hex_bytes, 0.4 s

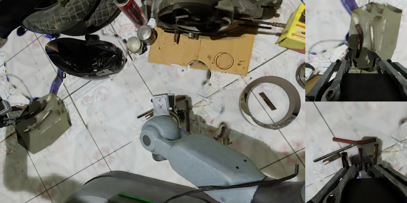R -127 851 -9, -2 98 19, 99 0 11, 11. L -752 794 -22, 9 99 6, 57 -1 -82, 41. Camera 864, -24 97 3, 97 24 0

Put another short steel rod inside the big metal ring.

8437FF699800800800FFF7DE7F07F980C7ED800985
